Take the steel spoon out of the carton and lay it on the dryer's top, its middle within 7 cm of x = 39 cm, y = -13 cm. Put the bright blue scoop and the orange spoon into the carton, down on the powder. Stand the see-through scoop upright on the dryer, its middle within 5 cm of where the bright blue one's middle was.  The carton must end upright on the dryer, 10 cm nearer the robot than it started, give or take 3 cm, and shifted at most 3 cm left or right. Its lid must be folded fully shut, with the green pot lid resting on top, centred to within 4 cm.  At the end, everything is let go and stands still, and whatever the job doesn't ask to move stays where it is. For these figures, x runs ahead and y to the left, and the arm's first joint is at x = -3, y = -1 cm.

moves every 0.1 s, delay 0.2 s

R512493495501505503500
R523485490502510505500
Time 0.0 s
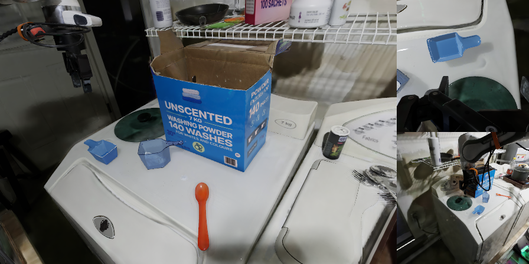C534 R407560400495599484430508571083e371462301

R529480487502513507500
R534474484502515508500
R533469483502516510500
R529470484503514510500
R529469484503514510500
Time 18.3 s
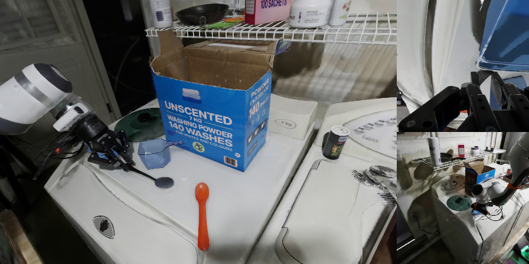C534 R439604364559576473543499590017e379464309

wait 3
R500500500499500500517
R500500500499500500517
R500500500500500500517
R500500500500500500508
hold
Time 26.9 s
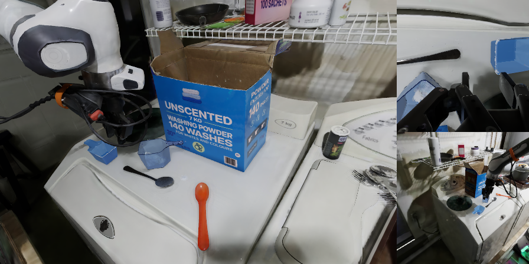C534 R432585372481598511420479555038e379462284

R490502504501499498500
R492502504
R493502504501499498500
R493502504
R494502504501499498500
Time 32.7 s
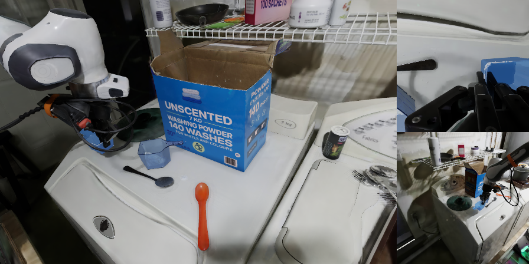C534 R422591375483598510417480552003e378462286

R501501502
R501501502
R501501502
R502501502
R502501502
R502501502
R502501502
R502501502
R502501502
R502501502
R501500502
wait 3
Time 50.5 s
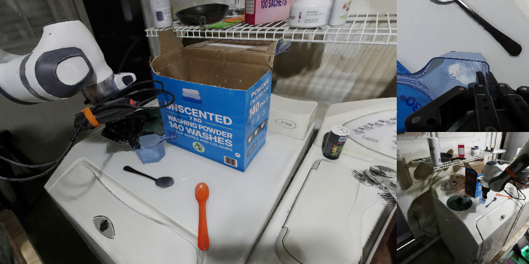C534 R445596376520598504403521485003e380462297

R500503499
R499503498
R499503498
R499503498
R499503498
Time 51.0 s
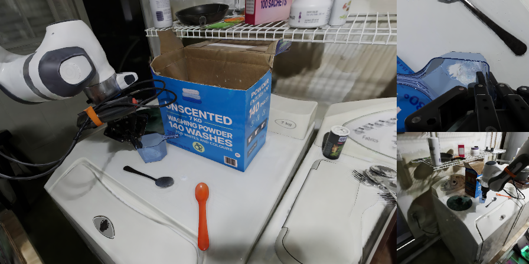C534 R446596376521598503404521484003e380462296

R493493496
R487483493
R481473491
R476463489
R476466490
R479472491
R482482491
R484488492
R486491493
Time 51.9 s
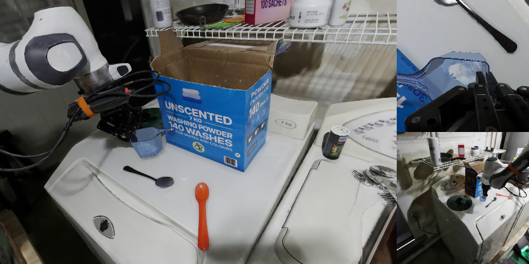C534 R443589375521598503404522484003e377461291

R487492494
R489491496
R492492497
R495494498
R498497499
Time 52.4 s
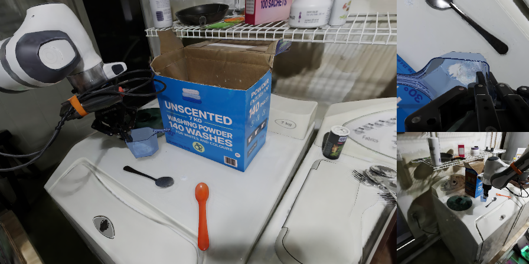C534 R440588373521598502403521484003e375461287

hold
R501502501
R502502502
R502502502
R502502502
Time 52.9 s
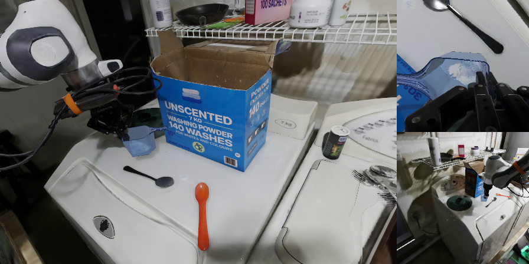C534 R439586373521598503403521485003e374461285

R502502502
R502502502
R502502502
R502502502
R502501502
R502500503
R502499503
R501499502
hold
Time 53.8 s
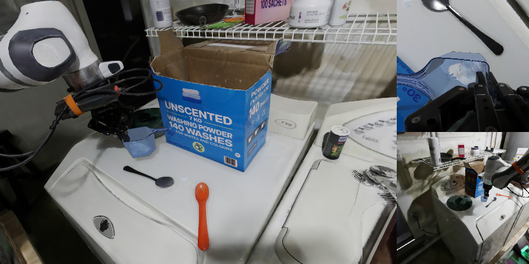C534 R440587373521598502403521485003e374461286

hold
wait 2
R488499509501508500497
R476498518501516500497
R465498525500522500497
R460498527499525500497
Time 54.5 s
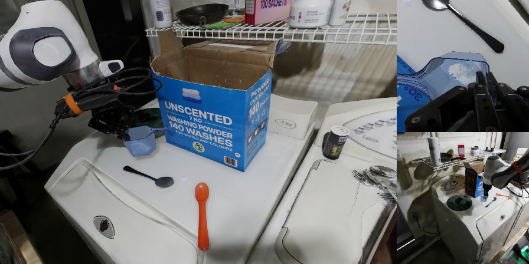C534 R438587375521598503403521491003e374461287

R460498527498527501497
R462497526498527501497
R463497525498528501497
R464497525498528501497
R463497524498528501497
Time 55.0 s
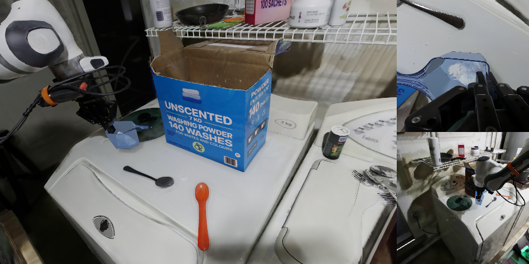C534 R422586386521598497405521522003e373461292

R463498525497528501497
R463501525497528501497
R466504523497526501497
R475506517497520500497
R486513510497514500497
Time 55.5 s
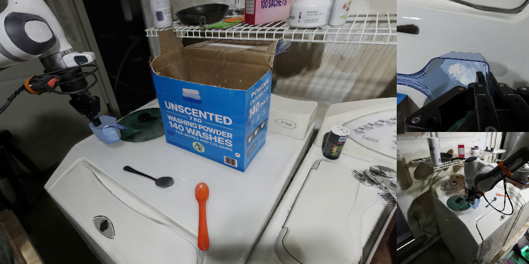C534 R407585397518598492418520553003e373462300

R494518504497509500497
R498520500497506501497
R500519499497504500497
R500516501499503500497
R500513502
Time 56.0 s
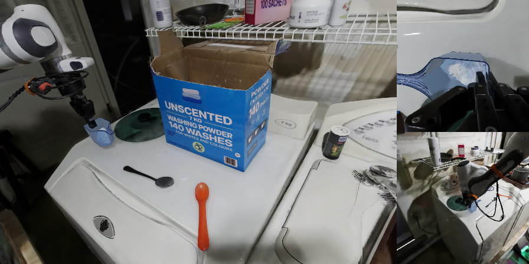C534 R403591399516598487425521562003e374463307

R501511502
R501510501
R502510501499501499497
R502510500
R503507500
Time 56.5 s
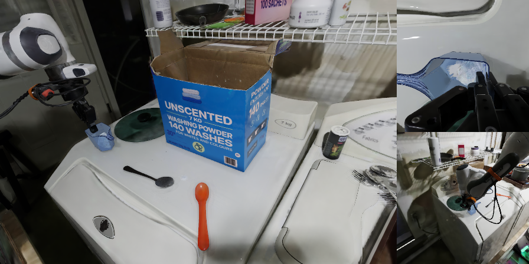C534 R402595400515598487426520564003e375464311

R504504500
R504502500
R504502500
R504502499
R503502499
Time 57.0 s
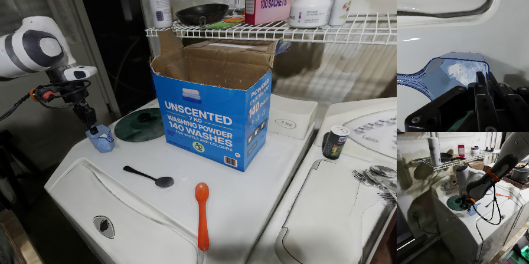C534 R401596400515598486426520564003e376464312

R503502499
R502502499
R502502499
R502502499
R501502499
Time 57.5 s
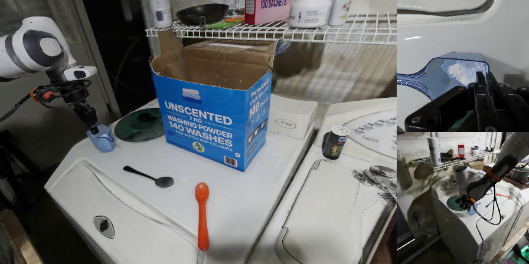C534 R402596400516598486426521564003e376464312

R501502499
R501502499500501500527
R501502499500501500527
R501502499500501500524
R501499500501500500514
R501496501501500500506
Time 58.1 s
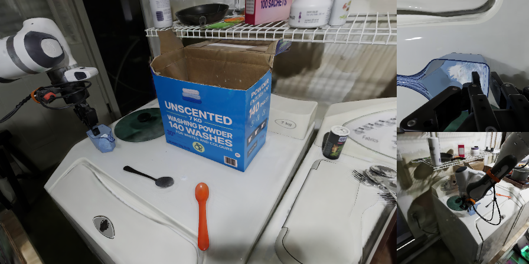C534 R402598400516598485427522564024e376464313

R500494501
R500495500
R500495500
R499495499
R499496498
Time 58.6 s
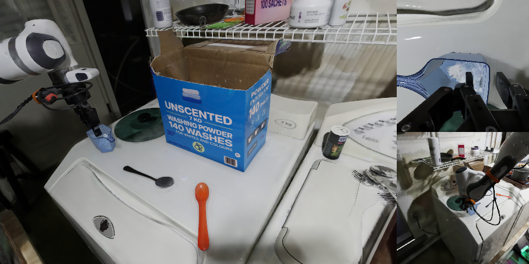C534 R402598400516598486427521565029e376464313

R499497498
R499499497
R496477498
R494454500
R505450491499496502500
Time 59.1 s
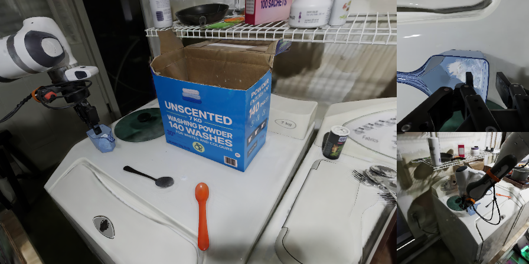C534 R403596401516598487427521565029e375464311

R515455483500493503500
R525468473500491504500
R521484475499493504500
R523493471499493505500
R524498470499492505500
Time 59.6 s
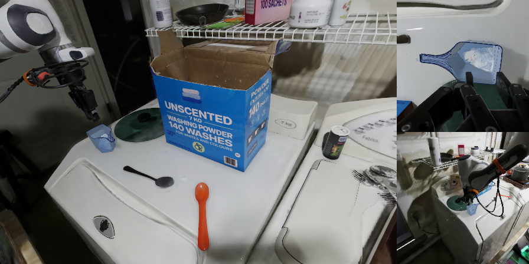C534 R409581397518598489424521561029e373462301

R528499467500491505500
R523499473501493505500
R525498473502492504500
R526498473502491504500
R530498471503490504500
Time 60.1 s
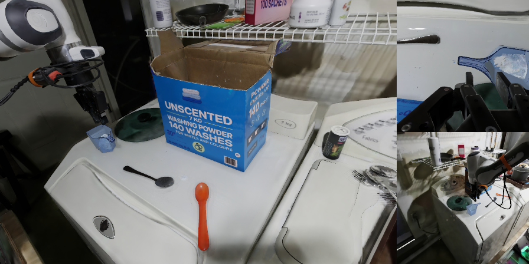C534 R420580387515598488419520555029e372461294

R525498477503492504500
R527499476503491504500
R528500475503490503500
R532500473503490503500
R526501478502491503500
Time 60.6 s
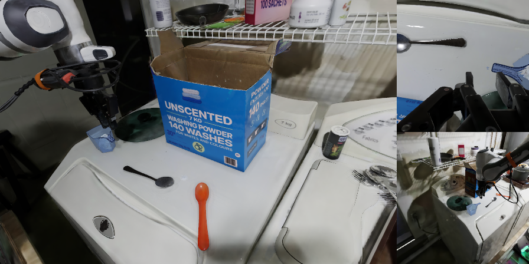C534 R430578377513599490414516548029e372461288

R528501477502491503500
R530502476502490502500
R535503473503489502500
R529503477503491502500
R531504476502491501505
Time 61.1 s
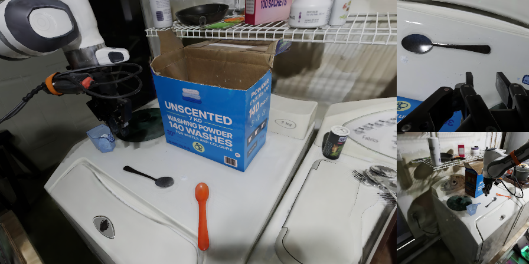C534 R441578367510599492409512540029e372461285

R532504475502490501505
R536506473502489501500
R530505478502491501500
R532507477502491501500
R534509477501490501500
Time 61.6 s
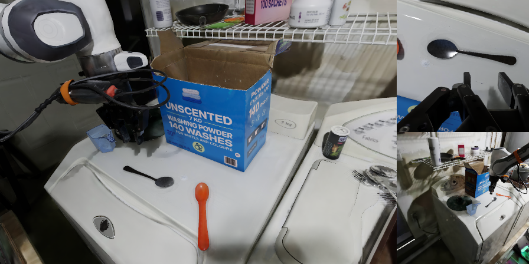C534 R453579357508600495406509532035e373461283

R539511474501489502500
R534511479501491501500
R537512479501491501507
R539512480501491502507
R543513477501490502505
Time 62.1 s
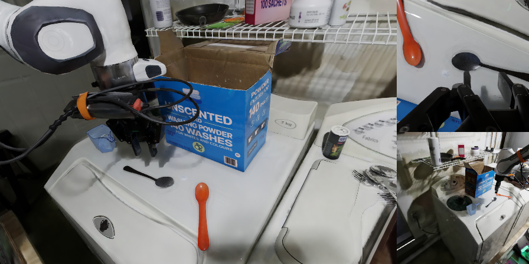C534 R462581347506600497403507523037e376462283

R538511482501492502500
R540512481501492502500
R541513481501491502500
R544514478501491502500
R540513481500492501500
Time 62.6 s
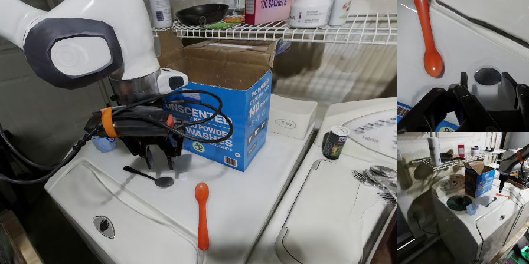C534 R472584338503600499401503514042e381462286

R538512482500493501508
R534511486500493500508
R532510488500494500506
R529509489500495500500
R526508490500495500500
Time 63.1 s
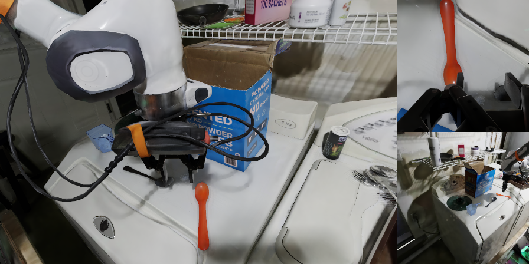C534 R482588331501600500400501506050e386463292

R524507492500496500500
R522506493500496500500
R520505494500497499500
R519505494500497500500
R519505494
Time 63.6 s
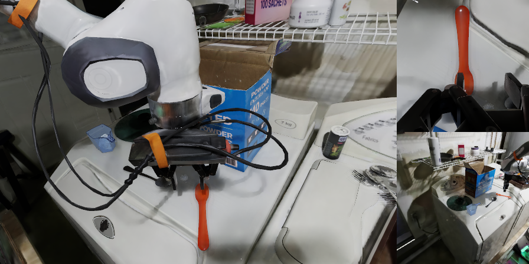C534 R487589327500600500400500502050e389463295

R517505495
R515504496
R512504497
R511503499
R510502499
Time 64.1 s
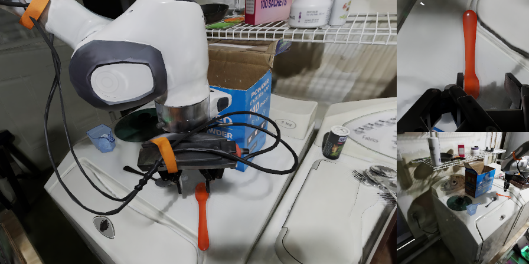C534 R489590326500600500400500501050e391464297

R510502499
R509502499
R506502499
R503502500
hold
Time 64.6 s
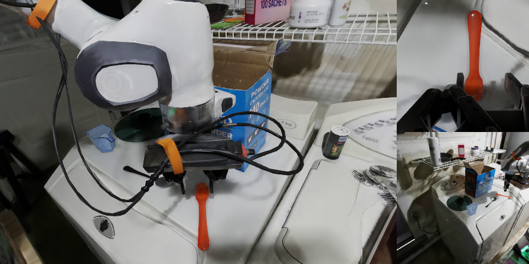C534 R491590326500600500400500501050e392464299

hold
hold
hold
hold
hold
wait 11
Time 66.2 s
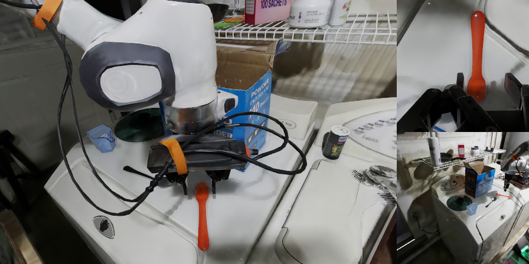C534 R492590326500600500400500500050e393465299

R498501499
hold
hold
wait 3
R501513499500499500490
R502527498500499500490
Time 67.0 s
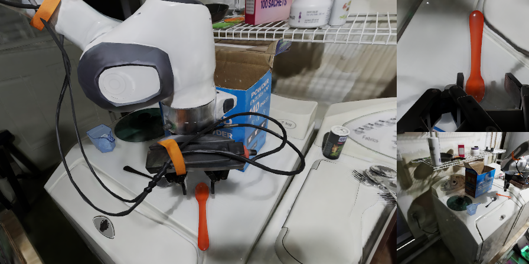C534 R491591326500600500400500500050e393465300

R502536498500498500490
R504542496
R505542496498498500500
R506539497498498500500
R506533498
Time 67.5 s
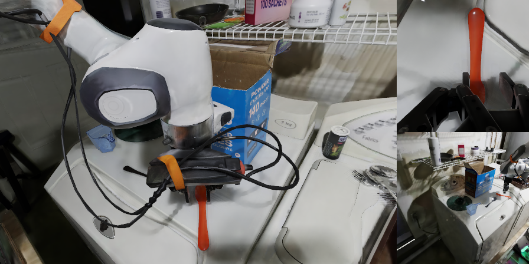C534 R490599326501600502400501500037e396466303

R505527498
R505520498
R505515499
R505512499
R505510499
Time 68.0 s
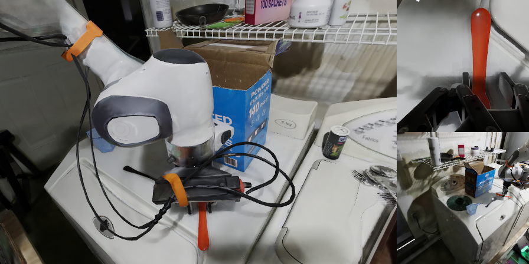C534 R490607325501600501400501500037e400469308

R505508499499499501463
R504508499499499501463
R504507500499499501467
R504507500499499501476
R504507500499499501482
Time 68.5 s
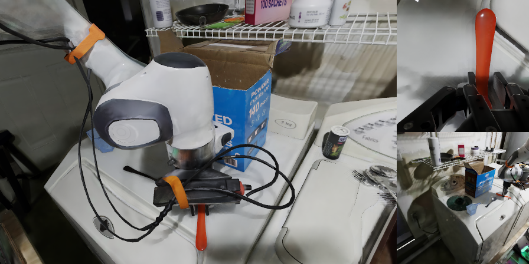C534 R491608325501600501400501500018e400469309

R504507500499499501482
R503507500499499501482
R503507500
R503507499
R502507499
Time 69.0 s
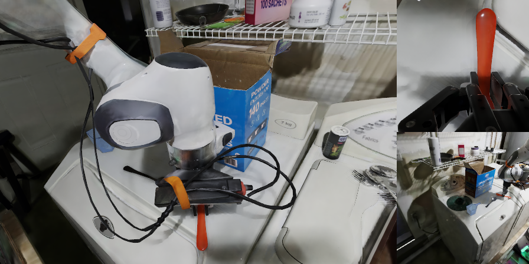C534 R491608325501600502400501499018e401469309

R502507499
R502495499
R502482499
R501470499
R500458499
R497463498
R494471497
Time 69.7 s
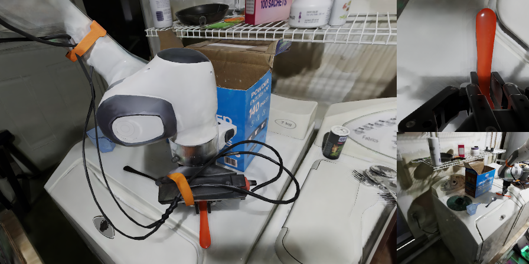C534 R493604326501600501400501497018e400469308

R492482497
R492489496498502502490
R492492496498502502490
R492493496498502502490
R494493498
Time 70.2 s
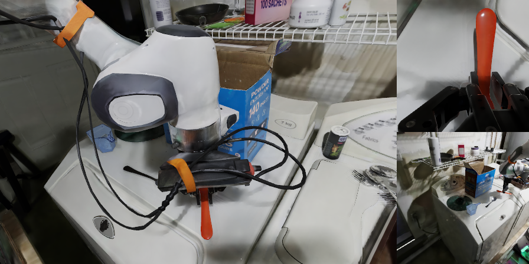C534 R493599326501600501400501497018e397467304

R495494499
R497496500
R498498500
hold
R499502500
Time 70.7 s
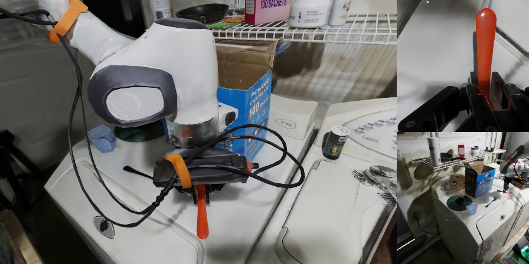C534 R492597325500600500400500499018e396466303

R499502500
hold
hold
hold
hold
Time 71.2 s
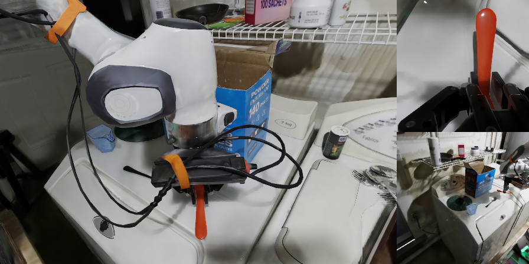C534 R491597325500600500400500499018e395466301

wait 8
R501476501500502499490
R500452502500504499490
R498437506501513500490
R494430509502520501490
R491436510503525501490
R490445510502527501490
R490452511501528502490
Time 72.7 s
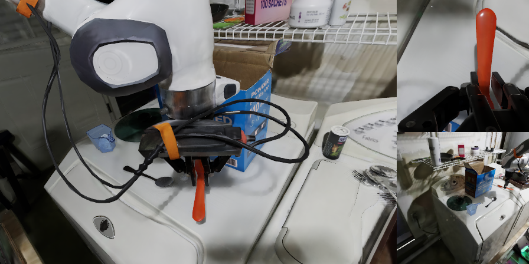C534 R493579327503600501401503514018e389463294

R490455512500528502490
R492456511500528502490
R493455510500528502490
R493455509500528501490
R494454509500529501490
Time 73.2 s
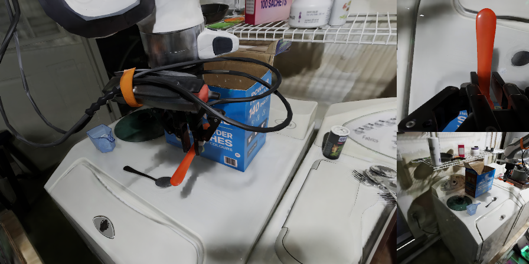C534 R490563332504600503412502548018e382462287

R495455510499529501490
R496456512499529502490
R499457516499528502490
R502459519499528502490
R507461526499528502490
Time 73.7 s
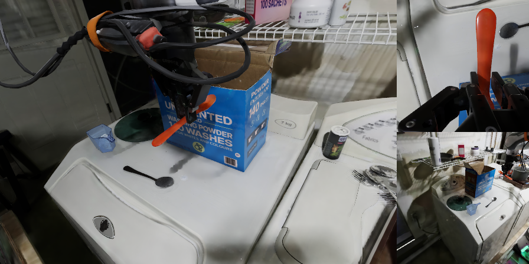C534 R489547337506600504435501576018e378462284

R511463532499529502490
R517471537499526503490
R521479542499522504490
R525486546499520504490
R520493536499514505490
